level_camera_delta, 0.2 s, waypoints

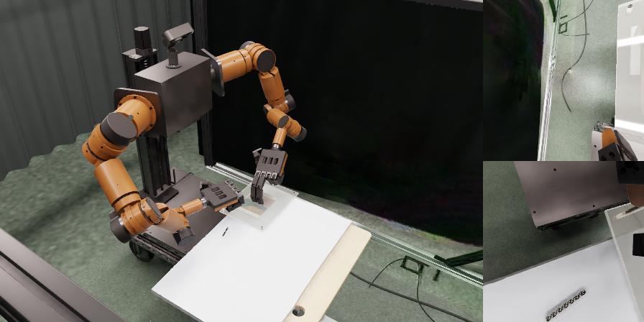R -69 1308 1560, 2 96 29, -100 0 6, 11, tips -95 -83 140, -84 -96 139, -54 -105 135, -37 -90 42, -19 -109 34. L 130 1319 1742, 16 91 39, 25 35 -90, 151, tips -95 46 167, -185 204 101, -161 228 98, -37 91 43, -18 109 35. Camera 1351, 0 56 83, 100 0 0

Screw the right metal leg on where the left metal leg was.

R500502500500500500499t500501501m500499500r500500500l500500500 L500500500t501500500i501499500m500500501r500500500l500500500
